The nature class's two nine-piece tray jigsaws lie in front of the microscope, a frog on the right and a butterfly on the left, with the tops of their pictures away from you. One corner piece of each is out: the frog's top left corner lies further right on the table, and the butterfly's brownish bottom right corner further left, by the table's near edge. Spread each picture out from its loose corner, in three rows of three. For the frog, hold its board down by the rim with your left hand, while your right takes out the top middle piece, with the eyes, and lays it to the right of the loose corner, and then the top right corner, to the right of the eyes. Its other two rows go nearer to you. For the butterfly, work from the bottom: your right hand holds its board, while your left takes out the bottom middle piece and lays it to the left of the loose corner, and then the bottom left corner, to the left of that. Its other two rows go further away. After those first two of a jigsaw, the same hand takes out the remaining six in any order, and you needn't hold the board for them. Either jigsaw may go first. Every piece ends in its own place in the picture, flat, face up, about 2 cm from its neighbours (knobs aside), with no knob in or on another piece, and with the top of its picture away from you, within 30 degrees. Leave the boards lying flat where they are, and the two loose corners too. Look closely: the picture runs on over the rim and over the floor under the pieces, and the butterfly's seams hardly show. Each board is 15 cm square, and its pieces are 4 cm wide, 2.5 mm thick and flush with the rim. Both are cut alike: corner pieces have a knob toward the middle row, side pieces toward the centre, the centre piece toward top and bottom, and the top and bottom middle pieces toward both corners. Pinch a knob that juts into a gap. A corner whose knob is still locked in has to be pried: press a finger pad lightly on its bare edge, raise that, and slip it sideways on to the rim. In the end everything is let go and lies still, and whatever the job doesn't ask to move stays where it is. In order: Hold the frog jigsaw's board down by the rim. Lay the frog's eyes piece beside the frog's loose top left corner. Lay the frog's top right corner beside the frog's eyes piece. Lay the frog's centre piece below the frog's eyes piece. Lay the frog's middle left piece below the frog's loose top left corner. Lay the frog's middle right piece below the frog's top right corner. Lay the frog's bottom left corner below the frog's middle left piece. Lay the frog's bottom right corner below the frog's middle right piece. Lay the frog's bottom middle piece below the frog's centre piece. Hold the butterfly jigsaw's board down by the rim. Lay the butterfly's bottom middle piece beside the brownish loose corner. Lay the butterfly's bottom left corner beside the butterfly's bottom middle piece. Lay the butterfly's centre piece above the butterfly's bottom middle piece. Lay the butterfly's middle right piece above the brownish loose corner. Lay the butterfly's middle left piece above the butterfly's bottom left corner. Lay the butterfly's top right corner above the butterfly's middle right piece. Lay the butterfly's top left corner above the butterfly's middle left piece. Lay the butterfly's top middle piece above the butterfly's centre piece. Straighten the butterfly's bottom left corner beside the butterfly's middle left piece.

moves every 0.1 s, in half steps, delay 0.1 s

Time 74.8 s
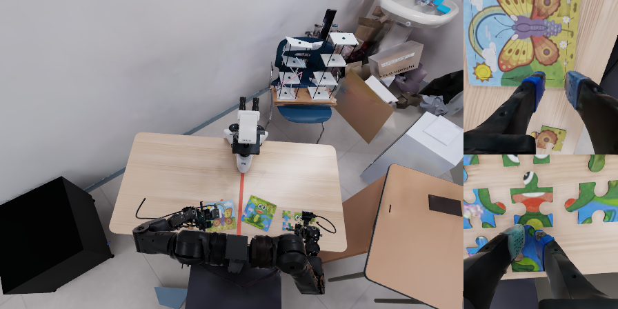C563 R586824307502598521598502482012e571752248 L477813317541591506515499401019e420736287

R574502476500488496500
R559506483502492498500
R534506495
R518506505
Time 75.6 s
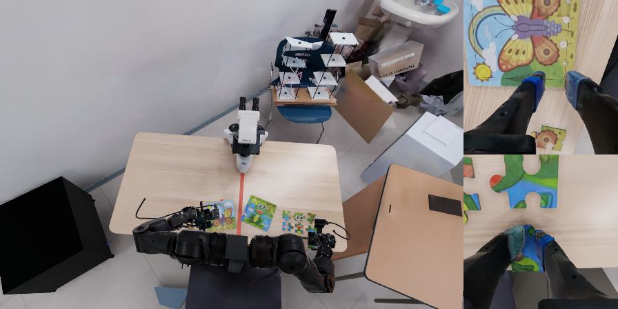C563 R600828300502598520599501487012e576749249 L477813317541591506515499401019e420736287

R503492512
R503492512
R505492510
R505494510
R504496506
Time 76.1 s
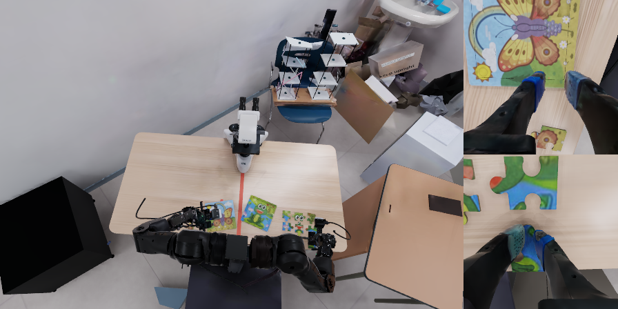C563 R600828300502598521599500488012e576749249 L477813317541591506515499401019e420736287

R500498504
hold
hold
hold
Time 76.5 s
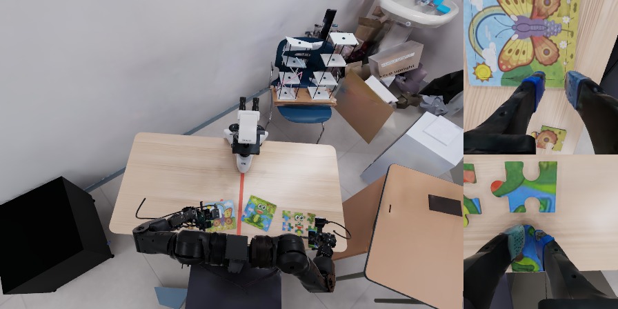C563 R600828301502598521599500489012e576748249 L477813317541591506515499401019e420736287

hold
R502502502
R504506502
R504504502500500498514
R502502498498500498509
R500490500
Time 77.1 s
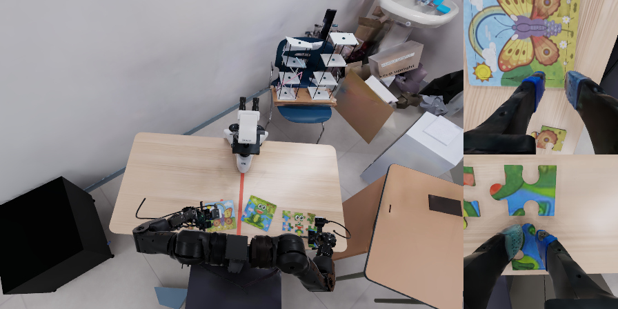C563 R600828301502598522599500490022e577748250 L477813317541591506515499401019e420736287

R502478498
R484476503500492500500
R466480507498484500500
R437486515498472500500
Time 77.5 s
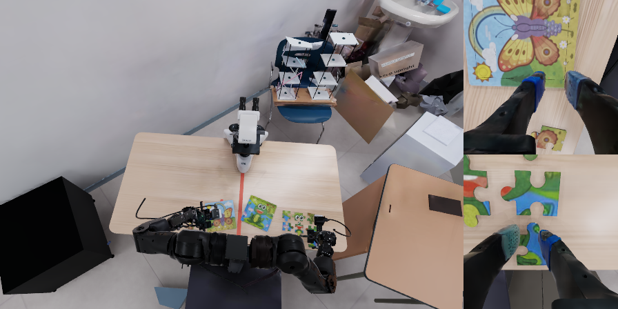C563 R598824303501598522600500494021e577747249 L477813317541591506515499401019e420736287

R419492520498464500500
R396496526498454502500
R382496531500448502500
R365496540502444504500
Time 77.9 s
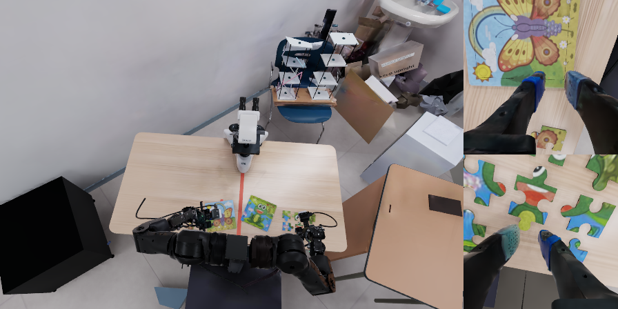C563 R580822308497598520596497528021e576748250 L477813317541591506515499401019e420736287

R353498541500440504500
R347500542498438506500
R349500546500438506500
R357502543500442504500
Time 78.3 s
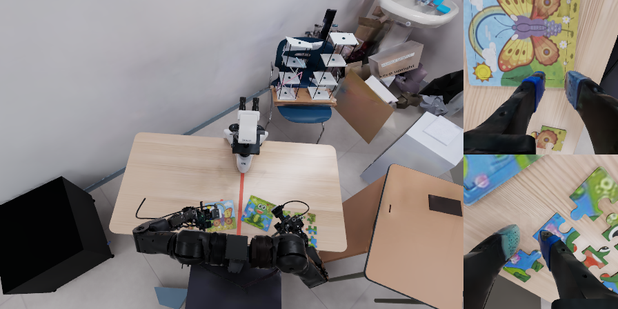C563 R557822315490598516578498562021e574753257 L477813317541591506515499401019e420736287

R363502541500446504500
R380506535500452504500
R394506530500458504500e469516573
R419510522498468502500e479508564
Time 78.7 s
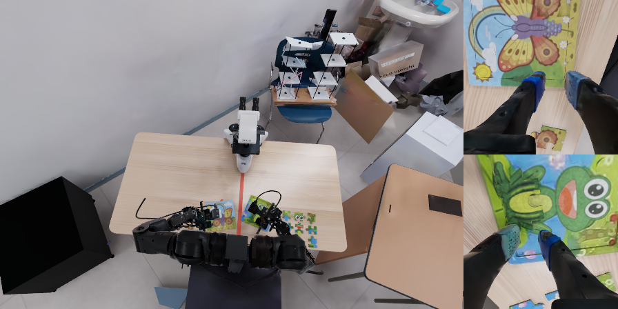C563 R533823322484598511549498587021e566759269 L477813317541591506515499401019e420736287

R435512519498476502500
R459514511500488502500
R474514504
R486512499e507494517
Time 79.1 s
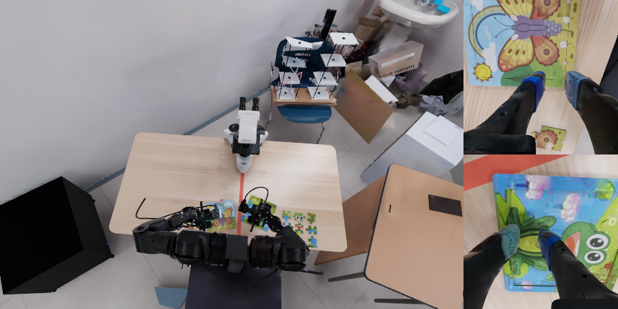C563 R525825325483598509537498593021e564760277 L477813317541591506515499401019e420736287

R482506501e510492521
R496502502
R506504502
R502502502
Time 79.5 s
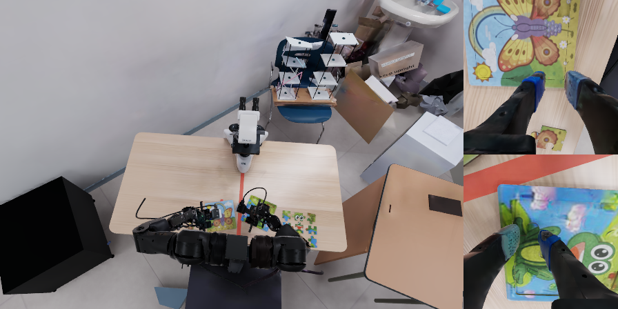C563 R523827325481598508536499593021e564759280 L477813317541591506515499401019e420736287

hold
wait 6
R502500502
R504500504500502502500
R504504504
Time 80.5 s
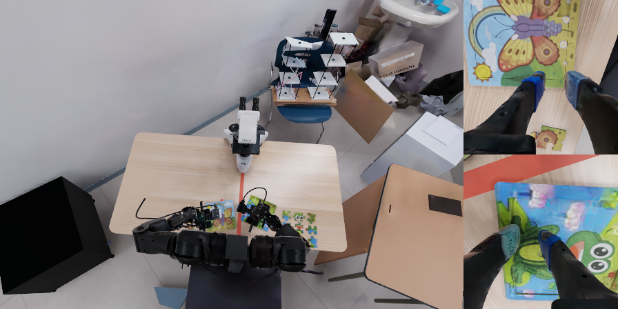C563 R523827325482598509536499593021e565759280 L477813317541591506515499401019e420736287

R504508502
R504508500e509494513
R502508500e509492515
R506506502
